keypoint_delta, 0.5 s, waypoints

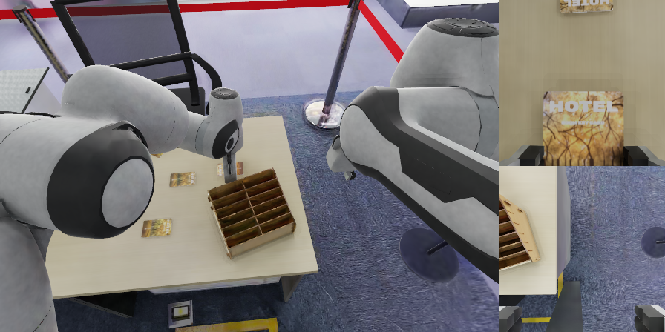R 239 428 297, 2 100 0, 100 -2 9, 78. L -71 690 503, -2 100 -7, -8 7 99, 53. Camera 739, -1 81 59, 100 1 0

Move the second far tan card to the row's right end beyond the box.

R500500500 L516521515506502485507497495
